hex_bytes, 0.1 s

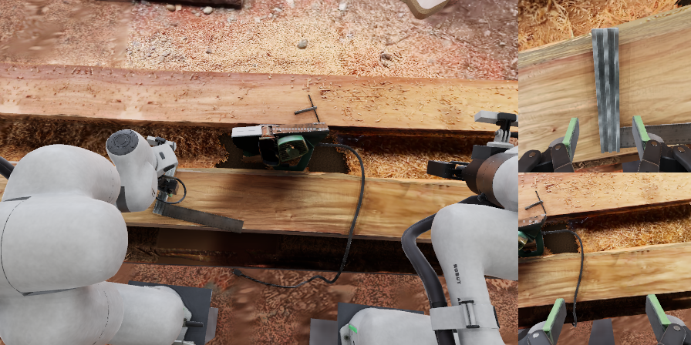R 421 716 281, 6 88 46, 99 -1 -11, 85. L -286 1068 342, 0 100 0, 97 0 -23, 60. Camera 1112, 1 94 35, 100 -1 0

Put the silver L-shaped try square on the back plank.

80080080080080080000B8007FF82E8008008004D7
